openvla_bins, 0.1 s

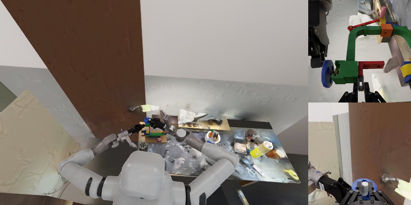R -31 139 1056, -86 -36 36, 51 -64 58, 13. L -89 194 1128, 86 -36 36, -4 66 75, 12. Camera 1193, 2 -65 -76

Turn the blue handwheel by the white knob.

128 128 128 128 128 128 36 128 128 128 128 128 128 0
